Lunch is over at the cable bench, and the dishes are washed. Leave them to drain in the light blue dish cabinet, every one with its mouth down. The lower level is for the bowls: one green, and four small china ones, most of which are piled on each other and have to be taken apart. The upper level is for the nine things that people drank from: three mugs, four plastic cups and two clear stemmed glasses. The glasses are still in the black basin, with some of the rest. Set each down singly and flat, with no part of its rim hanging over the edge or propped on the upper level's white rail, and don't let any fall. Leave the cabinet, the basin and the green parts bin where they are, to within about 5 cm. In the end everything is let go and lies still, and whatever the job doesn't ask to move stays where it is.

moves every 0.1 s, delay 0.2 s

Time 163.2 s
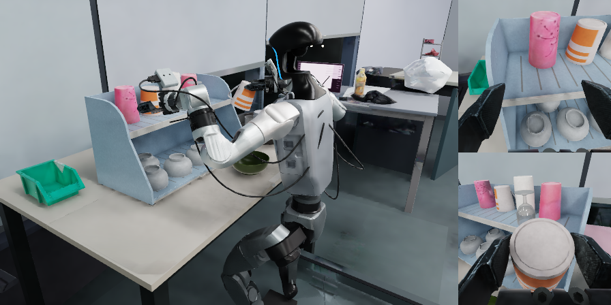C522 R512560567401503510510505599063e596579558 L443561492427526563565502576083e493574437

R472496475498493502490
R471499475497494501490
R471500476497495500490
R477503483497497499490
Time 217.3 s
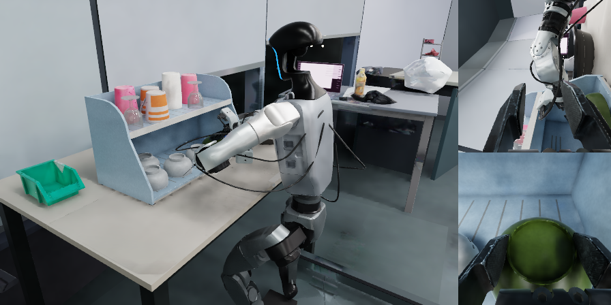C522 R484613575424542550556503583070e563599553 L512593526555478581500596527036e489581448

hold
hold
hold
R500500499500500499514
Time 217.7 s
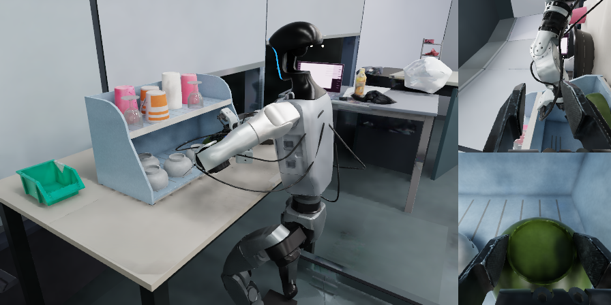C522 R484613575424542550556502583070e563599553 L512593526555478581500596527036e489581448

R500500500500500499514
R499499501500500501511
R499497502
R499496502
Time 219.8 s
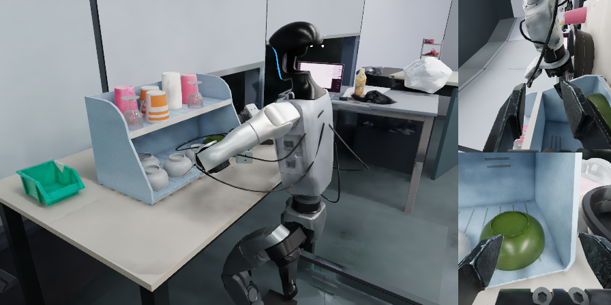C522 R507604571434527570573501568083e582602544 L512593526555478581499596527036e489581448

R530489529504510505500
R528488531504510504500
R527489532503509503500
R525493534501509502500e513489505
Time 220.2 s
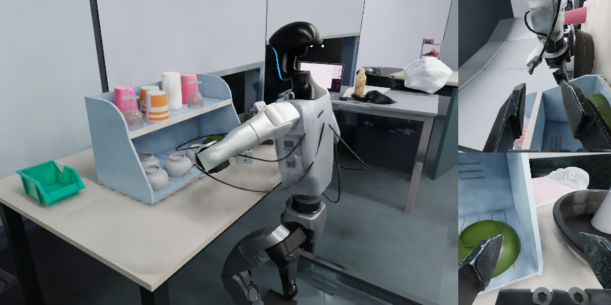C522 R518600582443518580582502558083e590599543 L512593526555478581499596527036e489581448

R524494537501510501500
R522494537500510501500
R520495539500511500500
R518495541500511500500
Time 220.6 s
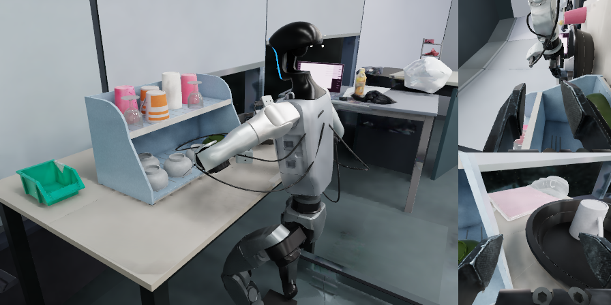C522 R525597594451516586587503549083e592597546 L512593526555478581499596527036e489581448

R516496541500511499500
R516497542499511498500
R515497543499511498500
R515497543499511498500
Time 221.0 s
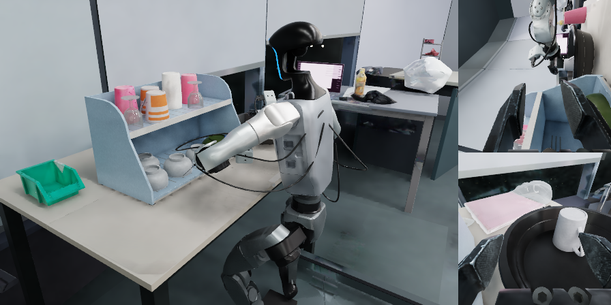C522 R528595606460514591592504539083e590595549 L512593526555478581499596527036e489581448

R514498543499511498500
R513498543498511497500
R513498542498510497500
R511500528498507497500
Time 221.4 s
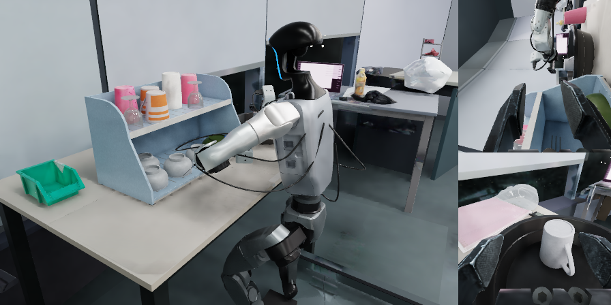C522 R531592623473515595596504527083e584593556 L512593526555478581499596527036e489581448

R510501524499507498500
R508499524499507498500
R508497526500507498500
R508499522500505497500
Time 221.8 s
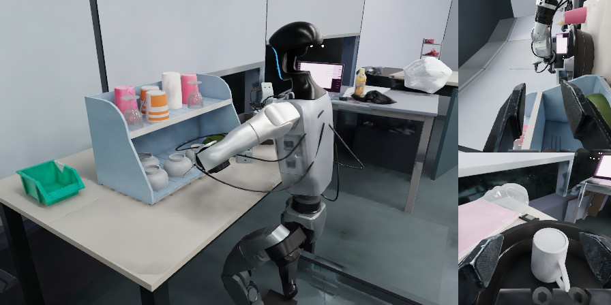C522 R532592631479518596598504521083e579591559 L512593526555478581499596527036e489581448

R507500518500504497500
R506500514501504498500
R505501512501503498500
R505501510501503498500
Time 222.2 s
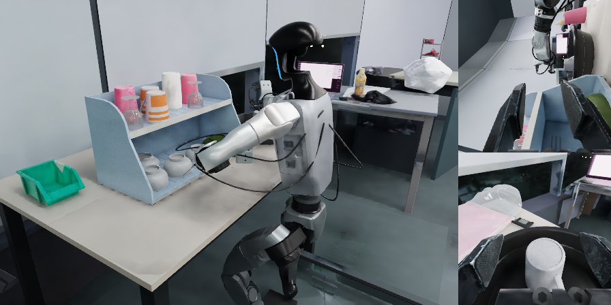C522 R533592638485519597599503515083e574588562 L512593526555478581499596527036e489581448

R504502509501502498500
R504501510501502499500
R503501509
R503501506
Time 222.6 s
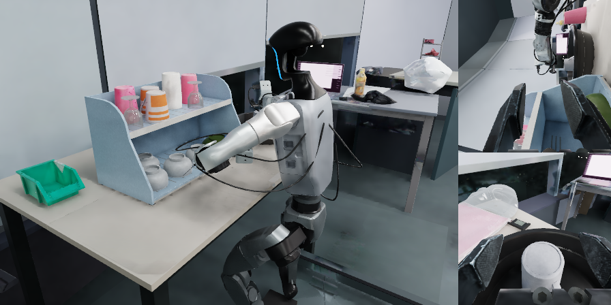C522 R534592641487519597599502513083e572587563 L512593526555478581499596527036e489581448

R503500503
R502498502
R502498501
R502498501
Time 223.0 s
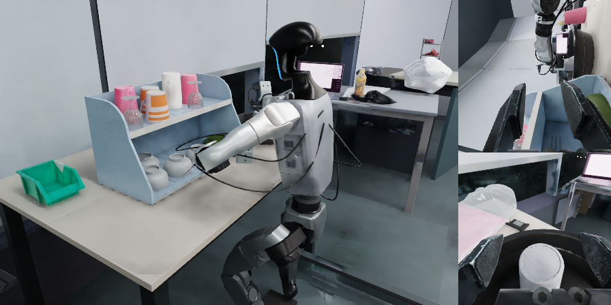C522 R534593643488519597599502512083e571587564 L512593526555478581499596527036e489581448

R501498501
R501498501
R501498501
hold
R500506502
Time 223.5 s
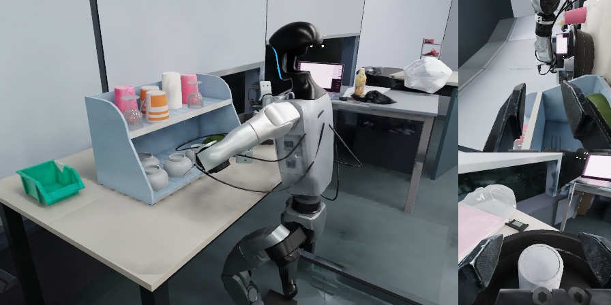C522 R534593643488518598599501512083e571587564 L512593526555478581499596527036e489581448

R500512503
R500516504
R499519503
R498518503
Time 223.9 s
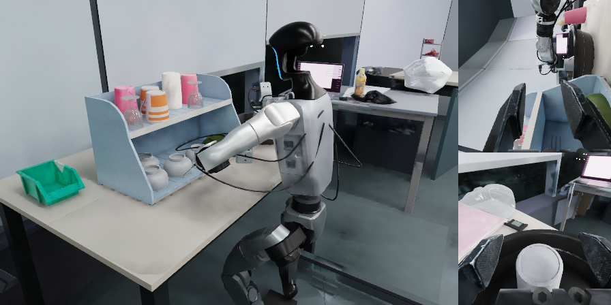C522 R534596644488518598599501512083e570588563 L512593526555478581499596527036e489581448

R498516502
R499515502
R499515502
R498515501
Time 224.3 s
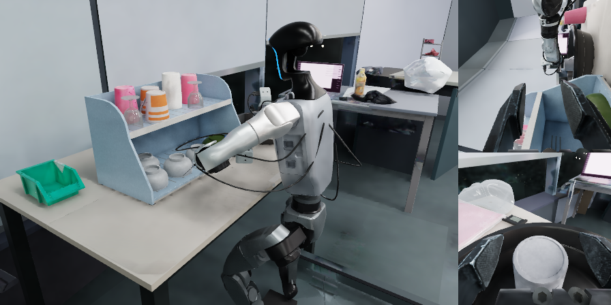C522 R535601645488518598599501512083e568589563 L512593526555478581499596527036e489581448

R498514501
R498512501
R498510501
R498506499500500499464
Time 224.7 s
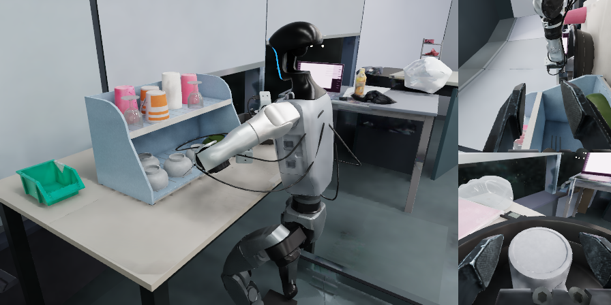C522 R535605646489518598599502511083e566589562 L512593526555478581499596527036e489581448

R497504499500500499464
R496502498500500500478
R497502498500500500481
R497502498500499500481
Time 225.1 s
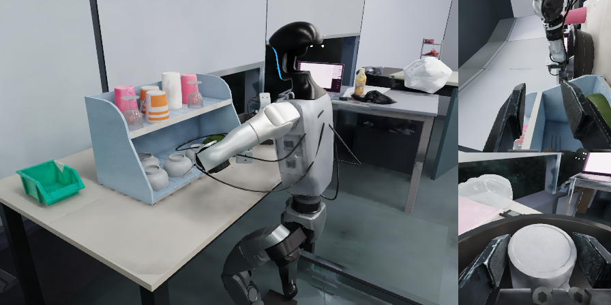C522 R535607646489518598599501511067e565589562 L512593526555478581499596527036e489581448

R497502498499499500481
R497498498
R498494499
R499486500
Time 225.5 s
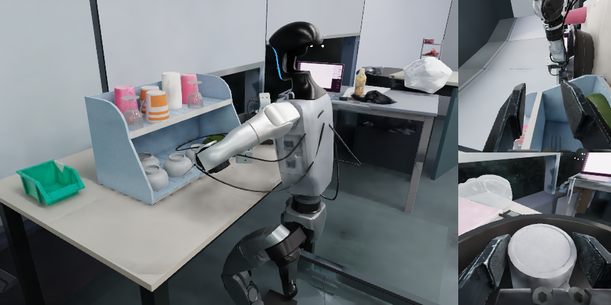C522 R534606646489518598599501511067e565589562 L512593526555478581499596527036e489581448

R501478501
R501469502
R501463502503501502490
R501472502503501502490
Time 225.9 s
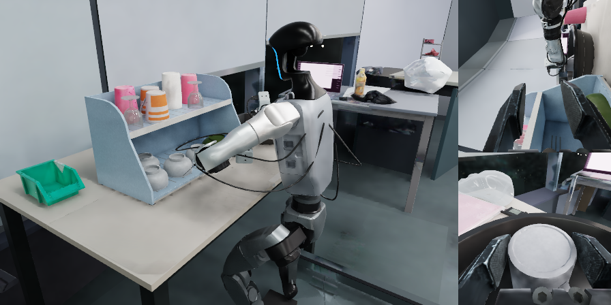C522 R534604645488521597599499512067e567589563 L512593526555478581499596527036e489581448

R501483502
R502490503
R503490503502501502490
R503489503502501503490
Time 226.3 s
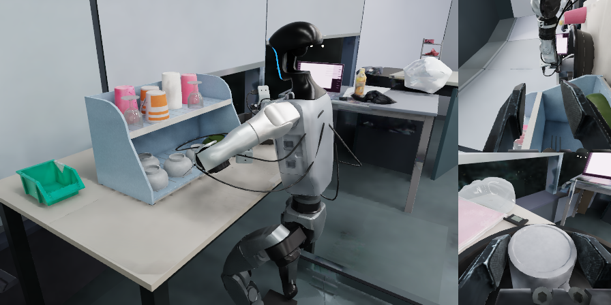C522 R533599645488520597599499512067e568587564 L512593526555478581499596527036e489581448

R503489503502501503490
R502491502
R501494502
R500496501
